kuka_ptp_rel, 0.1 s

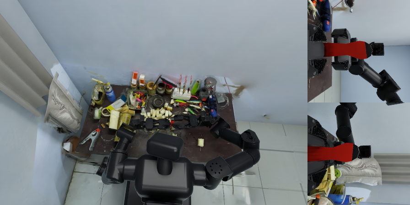R joints -77 -62 114 -98 -73 -38 52, 362 -61 213, -11 99 -1, 99 11 0, 26. L joints 1 22 -14 -115 19 12 -64, 358 -31 187, 11 -99 1, -99 -11 -3, 0. Camera -120 46 1336, 49 3 -87, 8 -100 1

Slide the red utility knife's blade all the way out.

R: PTP_REL {A1 0.00, A2 0.00, A3 -0.06, A4 0.00, A5 0.00, A6 -0.03, A7 0.00}
R: GRIP(0.0)
L: PTP_REL {A1 -0.08, A2 -0.15, A3 0.14, A4 -0.13, A5 0.08, A6 -0.13, A7 -0.07}
